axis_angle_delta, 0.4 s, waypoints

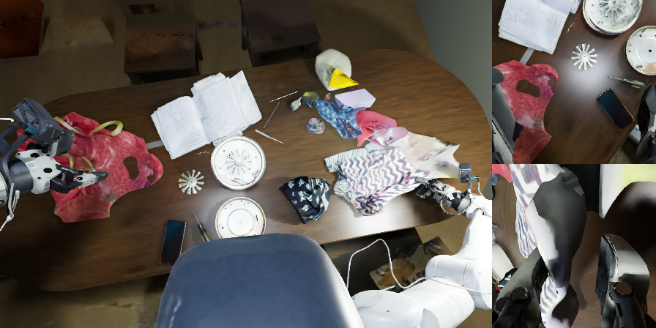R 317 -662 74, 64 38 -67, -52 -42 -74, 39. L 386 283 513, 45 -54 -71, -77 -64 0, 97. Camera 185 -14 1030, 28 -3 -96, -12 -99 0

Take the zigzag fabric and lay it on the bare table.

right position: -0.1 0.1 -0.1; rotation: 0.22 0.89 0.41 0.3; gripper: 0.0
left position: 0.0 0.0 0.0; gripper: 9.8
